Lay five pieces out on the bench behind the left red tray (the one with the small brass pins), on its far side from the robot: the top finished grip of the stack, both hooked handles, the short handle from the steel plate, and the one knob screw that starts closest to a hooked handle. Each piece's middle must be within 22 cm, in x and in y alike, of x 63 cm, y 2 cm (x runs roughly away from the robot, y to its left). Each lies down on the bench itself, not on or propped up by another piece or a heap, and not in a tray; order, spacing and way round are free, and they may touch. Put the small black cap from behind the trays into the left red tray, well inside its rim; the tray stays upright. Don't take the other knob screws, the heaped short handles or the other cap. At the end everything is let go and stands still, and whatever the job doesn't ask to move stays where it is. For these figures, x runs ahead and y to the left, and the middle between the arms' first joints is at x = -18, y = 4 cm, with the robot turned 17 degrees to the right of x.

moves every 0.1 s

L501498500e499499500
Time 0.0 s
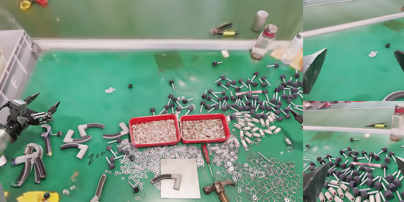C557 R641674355466528590593500536089e632690211 L414670363538526589592503460088e412687218

L504494500500501501500e495495499
L508487501501503502500e488489499
L513481501501504502500e483483498
L518477501501505503500e478477497
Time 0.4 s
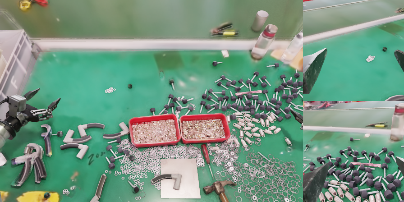C557 R641674355466528590593500536089e632690211 L417664363541525588590505456088e407682218

L524474500501506504500e475471497
L530473499500508504500e472464498
L536475497499509504500e471458499
L541477496497509504500e471452500
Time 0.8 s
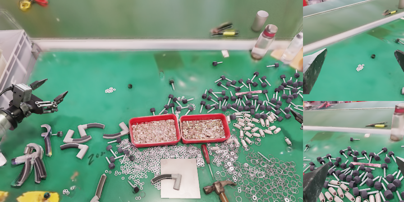C557 R641674355466528590593500536089e632690211 L427653363548526584585509449088e397670218

L547483494495510504500e472446502
L551489491493510504500e474440503
L553498488491509504500e478436505
L554506484489509504500e483432507
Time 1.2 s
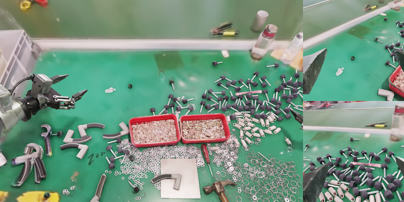C557 R641674355466528590593500536089e632690211 L450646359558537573577506436088e386642220

L553515481486508504500e488428510
L549524478484506504500e494425513
L545531474482504505500e501424515
L540538470480503506500e508424518
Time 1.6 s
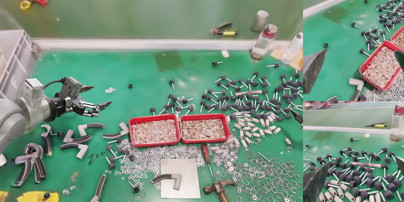C557 R641674355466528590593500536089e632690211 L469654350560554558572494431088e385613225

L532546466478501507500e515426521
L523550464478498508500e522429522
L514552461478495509500e528433523
L506552457478493511500e533437524
